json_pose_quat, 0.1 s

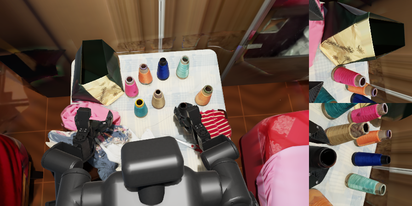R 366 -161 158, 75 26 -60, 33 -94 1, 46. L 363 223 230, 78 -12 -62, -16 -99 0, 108. Camera 27 -20 1331, 30 -1 -95, -7 -100 -1
{"right": {"position": [0.366, -0.161, 0.158], "rotation": [0.072, -0.882, -0.152, -0.439], "gripper": 0.046}, "left": {"position": [0.363, 0.223, 0.230], "rotation": [0.035, 0.897, -0.071, 0.435], "gripper": 0.108}}

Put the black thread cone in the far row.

{"right": {"position": [0.382, -0.154, 0.177], "rotation": [0.075, -0.878, -0.152, -0.448], "gripper": 0.028}}
